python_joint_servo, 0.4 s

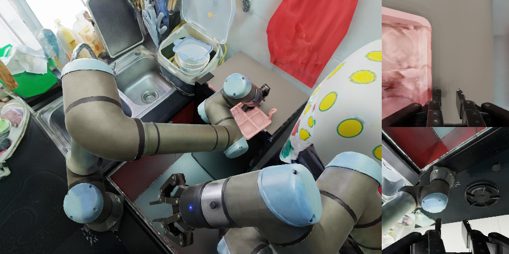R joints 137 -145 117 -96 -63 -50, -43 26 460, -1 67 -74, -96 -21 -17, 32. L joints 23 -66 98 -161 -80 78, 452 -317 213, 40 -50 -76, 48 -60 64, 24. Camera -107 -45 970, 48 2 -88, 6 -100 1
right.servo_j([2.397, -2.528, 2.051, -1.679, -1.095, -0.866])
right.gripper.move(0.032)
left.servo_j([0.396, -1.151, 1.708, -2.813, -1.400, 1.364])
left.gripper.move(0.024)

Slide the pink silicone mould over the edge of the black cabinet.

right.gripper.move(0.031)
left.servo_j([0.396, -1.163, 1.690, -2.778, -1.401, 1.365])
